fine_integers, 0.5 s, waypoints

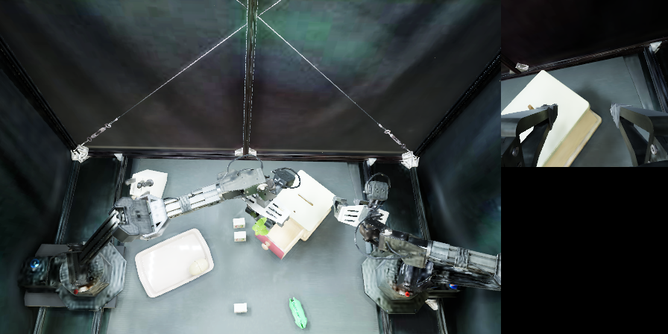R 204 -301 166, 74 21 -63, 0 -95 -31, 63. L 125 -52 177, -15 -13 -98, 62 76 -20, 33. Camera -224 14 1255, 44 -2 -90, 1 -100 3
20447,-30111,16593,-26013,1764,-11622,6260,12524,-5201,17741,-10264,-28502,2731,3302

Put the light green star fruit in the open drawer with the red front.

20410,-30044,16575,-26023,1731,-11613,6260,13598,-6533,19834,-10442,-29068,3682,0
